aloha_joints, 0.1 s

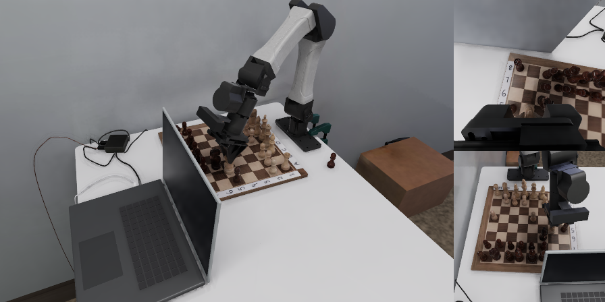R joints 19 86 54 -29 6 9, 304 96 66, 48 6 -88, 15 -99 2, 17. Camera 584 732 644, -31 -72 -62, -92 39 0
[0.336, 1.505, 0.939, -0.511, 0.100, 0.159, 0.23]

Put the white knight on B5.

[0.337, 1.513, 0.942, -0.508, 0.091, 0.149, 0.03]
